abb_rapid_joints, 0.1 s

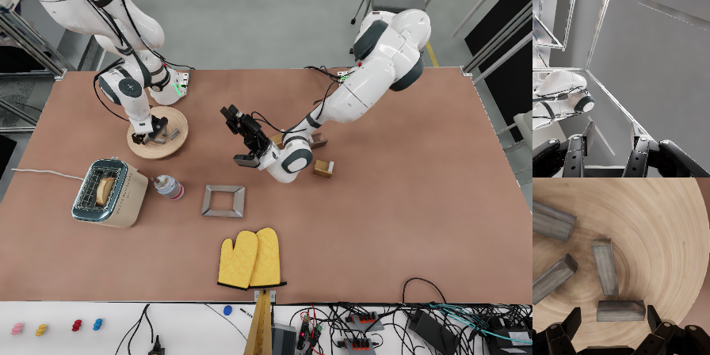R joints 5 -7 -10 -171 -57 154 -17, 277 -571 40, 0 -35 -94, 93 -34 12, 85. L joints -22 55 -24 -86 -111 72 48, 410 -95 406, -34 -57 75, 38 64 67, 49. Camera 828 28 931, -35 -1 -94, 0 100 -1
T_ROB_R: MoveAbsJ [5.5,-7.1,-9.7,-171.1,-57.4,154.1,-17.3], vmax, fine, tool0;
T_ROB_R: g_MoveTo 84.7;
T_ROB_L: MoveAbsJ [-22.1,55.5,-24.1,-85.7,-111.1,71.6,48.0], vmax, fine, tool0;
T_ROB_L: g_MoveTo 48.7;

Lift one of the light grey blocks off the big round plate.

T_ROB_R: MoveAbsJ [4.6,-4.6,-9.9,-169.5,-58.9,154.8,-16.5], vmax, fine, tool0;
T_ROB_R: g_MoveTo 84.5;
T_ROB_L: g_MoveTo 49.2;
